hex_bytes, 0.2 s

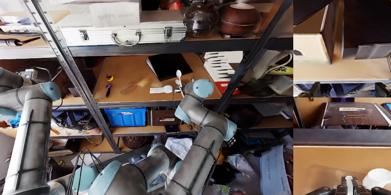R 214 574 572, -3 73 68, -100 0 -4, 10. L -547 518 490, 1 88 48, 100 -2 1, 88. Camera 637, -2 74 67, 100 2 0

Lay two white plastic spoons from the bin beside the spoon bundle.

83280086C80391F801FFF800800800800800800000
